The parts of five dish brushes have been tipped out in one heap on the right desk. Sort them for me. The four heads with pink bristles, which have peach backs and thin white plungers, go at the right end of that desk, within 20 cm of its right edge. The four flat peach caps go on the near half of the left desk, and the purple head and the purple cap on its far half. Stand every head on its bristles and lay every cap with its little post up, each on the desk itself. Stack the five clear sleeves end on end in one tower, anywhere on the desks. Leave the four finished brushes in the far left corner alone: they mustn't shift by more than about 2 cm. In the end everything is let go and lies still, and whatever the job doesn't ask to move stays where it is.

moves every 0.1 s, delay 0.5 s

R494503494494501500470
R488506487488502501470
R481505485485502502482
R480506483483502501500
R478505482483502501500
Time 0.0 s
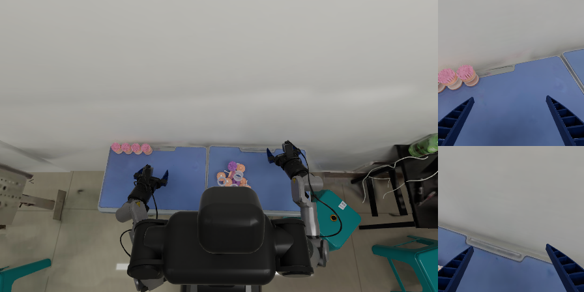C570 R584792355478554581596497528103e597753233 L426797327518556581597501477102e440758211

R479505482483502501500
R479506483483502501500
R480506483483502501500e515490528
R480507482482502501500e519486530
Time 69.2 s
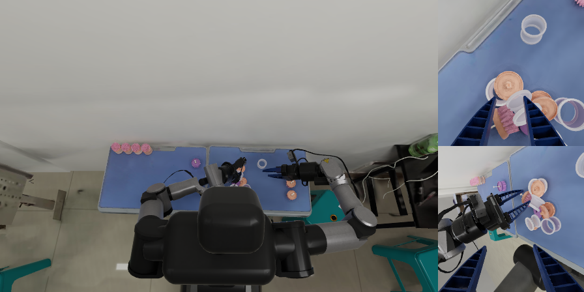C570 R565787317417554512553584489066e626717254 L534825333546582534562498422036e445752280

L504504501500501500468e504496505
L502501499500501500468e500496505
L500499501501500500483
L500500500500500500489
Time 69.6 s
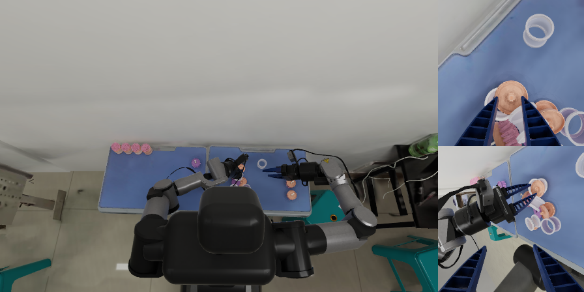C570 R565787317417554512553584489066e626717254 L537830337545584530562495422032e452750284

L500500499500500500489
L500500499500500500489
L500493499
L500487499
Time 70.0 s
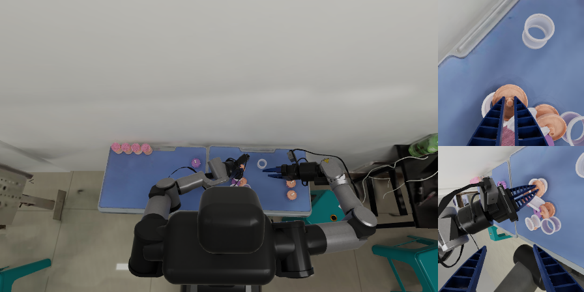C570 R565787317417554512553584489066e626717254 L538831337545584530562495422012e454749285

L501474501
L501464502
L502475502
L501492501
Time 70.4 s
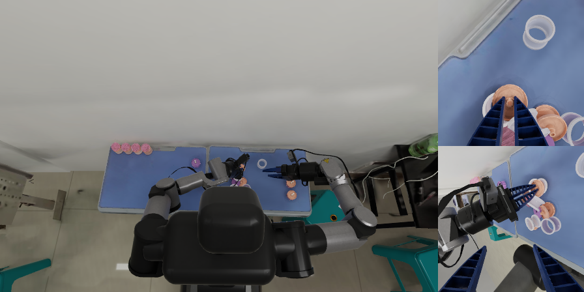C570 R565787317417554512553584489066e626717254 L538831337545584530562495422012e453748285

hold
hold
hold
hold
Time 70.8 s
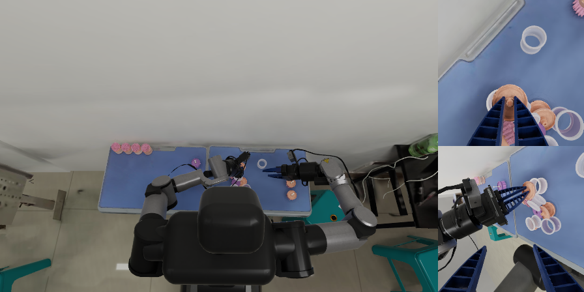C570 R565787317417554512553584489066e626717254 L538821337545584530562495422012e450747287

R495505499503497497507 L486502495
R491510497506493493507 L472505490
R491506496505494495500 L474506492500500502490
R492505497505494495500 L476506490
R492509497506493492500 L473505489
R489509496506492492500 L465509488500500502490
R492505497504495495500 L479505491
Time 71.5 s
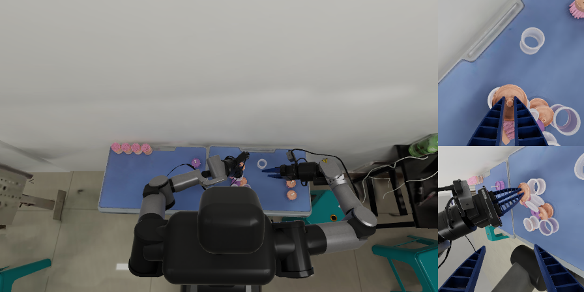C570 R564789316418556511556583493070e626717254 L535820336546584530562494422012e446747286

R493505497504495495500 L479505491
R492509497506493493500 L472506489
R489509496506492492500 L464509488500500502490e473502481
R492505497504495495500 L479505491e484503486
